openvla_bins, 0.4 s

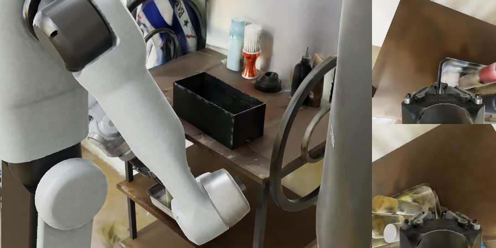R 104 275 1501, 19 39 90, 46 77 -43, 11. L -67 185 1656, 51 59 62, 73 8 -68, 5. Camera 1056, 0 -86 -52

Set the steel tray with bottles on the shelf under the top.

132 128 133 128 128 128 0 132 128 132 128 128 128 0
